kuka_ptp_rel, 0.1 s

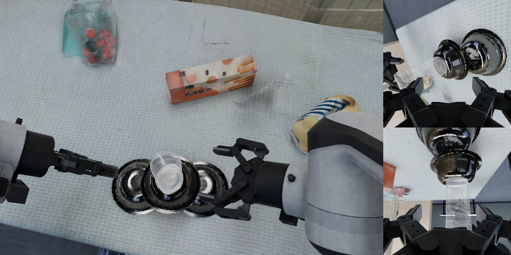R joints 16 -2 -1 -155 91 125 -13, 368 12 172, 6 86 -50, -100 7 0, 85. L joints 12 -13 12 -165 -60 121 -150, 325 213 159, 18 -77 -62, 17 64 -75, 76. Camera 206 4 785, 37 10 -92, 26 -96 0

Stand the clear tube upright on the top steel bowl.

R: PTP_REL {A1 -0.46, A2 -0.75, A3 -0.30, A4 -0.25, A5 -0.93, A6 -0.35, A7 0.50}
R: GRIP(85.0)
L: GRIP(75.9)
